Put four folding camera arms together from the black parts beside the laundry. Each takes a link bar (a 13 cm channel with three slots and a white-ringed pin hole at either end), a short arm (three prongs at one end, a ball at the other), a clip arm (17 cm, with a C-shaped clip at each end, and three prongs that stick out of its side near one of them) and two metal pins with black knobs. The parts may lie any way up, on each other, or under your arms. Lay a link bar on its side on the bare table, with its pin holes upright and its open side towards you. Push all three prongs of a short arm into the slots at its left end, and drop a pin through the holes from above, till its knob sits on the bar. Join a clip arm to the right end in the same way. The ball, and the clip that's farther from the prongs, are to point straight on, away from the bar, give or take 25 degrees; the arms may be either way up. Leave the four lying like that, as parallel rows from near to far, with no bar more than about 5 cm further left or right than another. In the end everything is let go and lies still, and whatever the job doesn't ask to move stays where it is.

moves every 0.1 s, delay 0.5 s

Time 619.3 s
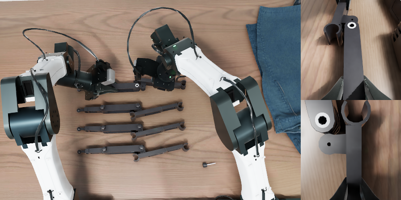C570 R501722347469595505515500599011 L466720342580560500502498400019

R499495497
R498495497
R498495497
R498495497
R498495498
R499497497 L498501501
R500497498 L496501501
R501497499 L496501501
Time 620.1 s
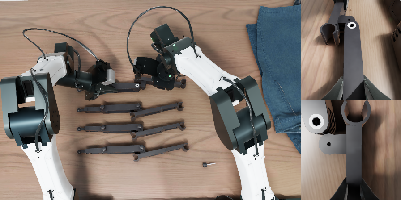C570 R501721348470595505516500599011 L466720342581559500502498400019

R501497499 L496501501
R501497500 L497501501
R501497500 L498501500
R501498500 L498501501
R501498500 L498501500
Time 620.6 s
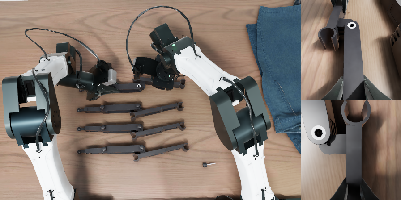C570 R500721347469595504515501599011 L468720342581559499501498400019

R501498500 L498501500
R501498500 L498501500
R501498500 L498501500
R501498500 L498501500
R501498500
R501498500
R501498500
hold
R499499500
R498499500
R495499499
R492499499501499500490
R490499499501498500490
R490499500
R492499501
R495499503
R495499504
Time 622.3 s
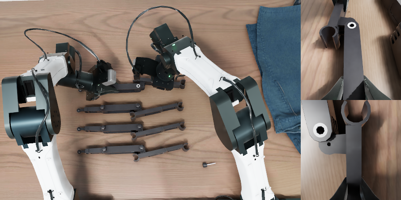C570 R500721347469595504515501599011 L467720342581559500501498400019

R496499504
R496499504
R496499504
R496499504
R496500503
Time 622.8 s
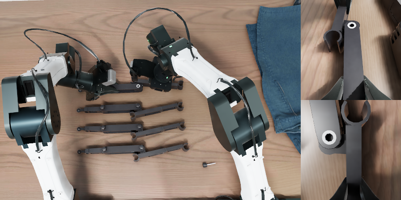C570 R498721346469595504513501599011 L467720342581559500501498400019

R497501502 L499502500
R498503501 L499503500
R498503500 L499504500
R498503500 L499503500
R499503500 L499503500
R499503499 L499503500
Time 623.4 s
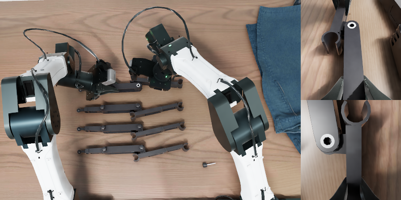C570 R498720347469595505513499599011 L467719342582558500502498400019

R500502499 L500503500
R500502499 L500502500
R500502499
hold
hold
